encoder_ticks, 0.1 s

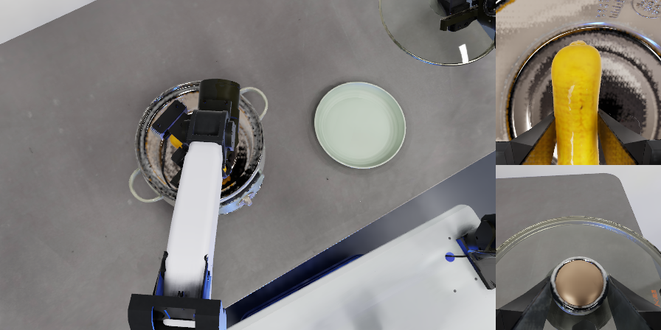R joints -18 82 64 -16 -12 -7, 422 -404 212, 80 -6 -60, -8 -100 -1, 46. L joints -31 119 99 -60 -20 -54, 405 126 92, 28 20 -94, 42 -90 -7, 32. Camera 184 124 809, 21 -10 -97, -45 -89 0
1838,2983,2775,1861,1908,1964,46,1695,3400,3175,1368,1824,1434,32

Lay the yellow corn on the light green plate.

1840,2979,2777,1872,1909,1965,0,1700,3343,3247,1294,1854,1517,0
